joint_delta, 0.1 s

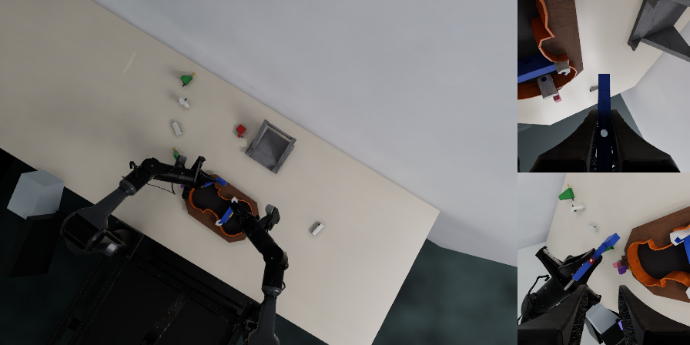R joints 18 93 -66 65 48 11, 333 -29 230, 24 80 -55, -38 -44 -81, 29. L joints -6 101 -60 -72 52 -38, 368 97 170, 28 -77 -57, 91 2 42, 12. Camera 399 -84 1314, 7 5 -100, 50 -86 -1

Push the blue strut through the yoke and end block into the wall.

R514534483513470609499 L497508491498496497488
